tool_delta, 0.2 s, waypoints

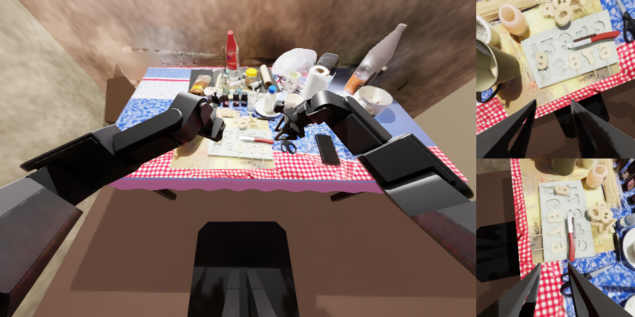R 153 399 340, -54 84 9, 17 0 99, 42. L -89 380 318, 13 95 28, 91 0 -42, 54. Base. Camera 546, 0 87 50, 100 0 0

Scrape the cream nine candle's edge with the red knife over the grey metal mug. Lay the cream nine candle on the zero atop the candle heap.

R500500500500500500499 L500500500500500500501 B510501500
